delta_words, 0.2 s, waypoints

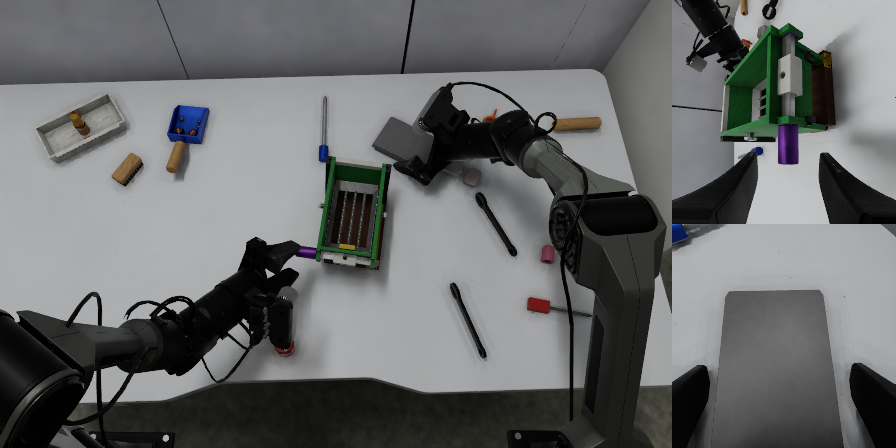R 136 842 519, -61 70 37, 53 0 85, 94. L -74 763 270, 60 49 64, -9 83 -55, 44. Camera 853, -1 92 40, 100 1 0

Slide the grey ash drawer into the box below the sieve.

R left 3 down 2 ccw 1 open 1 L right 0 tipaway 0 open 1
